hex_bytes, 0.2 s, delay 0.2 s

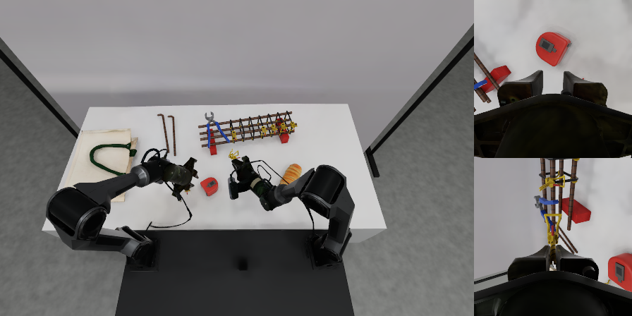R 4 824 462, -53 33 78, 6 93 -36, 6. L -155 838 398, 25 92 28, -43 37 -82, 26. Camera 1003, 1 86 51, 100 -1 0

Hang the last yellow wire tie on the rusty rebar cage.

8507BB82D81B8478EEFCC7928DA85A8C27FF7C4BEF
